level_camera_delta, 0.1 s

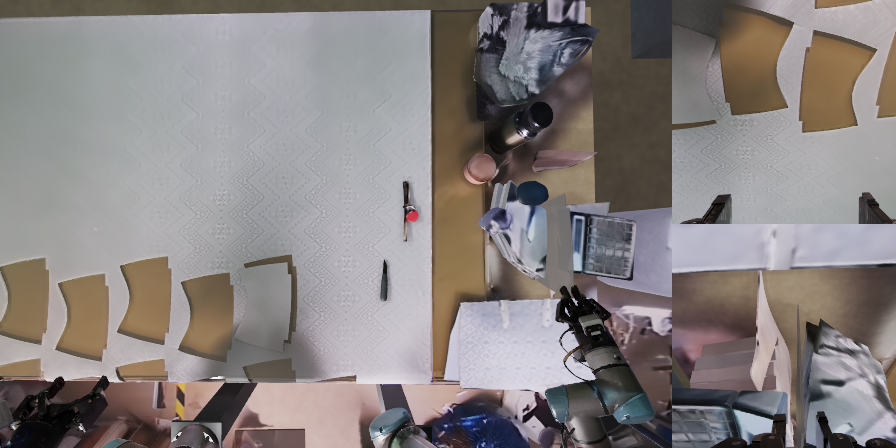R 611 1013 -152, -4 64 76, -100 -3 -2, 24. L -538 726 -292, 0 88 48, -100 1 -2, 88. Camera 1150, -3 100 3, 100 3 0

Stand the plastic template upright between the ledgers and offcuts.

R501486484500500500501
